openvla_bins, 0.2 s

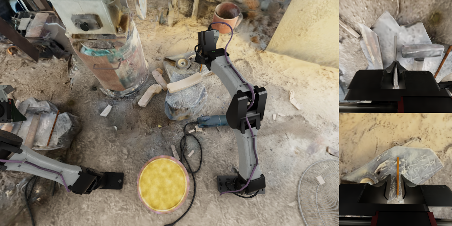R 180 -299 788, 15 -48 86, 97 24 -4, 29. L -689 23 669, 6 -3 100, 100 1 -6, 6. Camera 704, -1 -35 -94

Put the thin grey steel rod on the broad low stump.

128 127 132 127 128 128 87 128 128 129 129 128 128 0
